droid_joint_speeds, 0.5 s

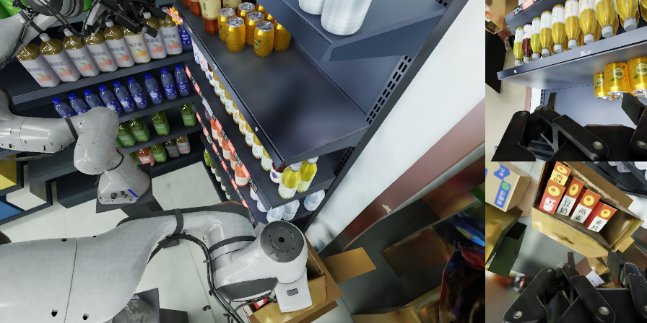R joints -16 -16 16 -138 -1 132 48, 489 -282 -205, 15 -8 -99, 74 67 5, 50. L joints -8 -76 29 -138 0 116 32, 296 418 132, 77 -30 -56, 35 94 -1, 88. Camera 353 -344 545, 13 52 -85, 97 -24 0

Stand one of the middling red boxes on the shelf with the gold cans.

[0.00, 0.47, 0.04, 0.36, -0.08, -0.11, 0.53, 0.44, -0.04, -0.01, 0.02, 0.05, 0.00, -0.02, 0.02, 0.01]
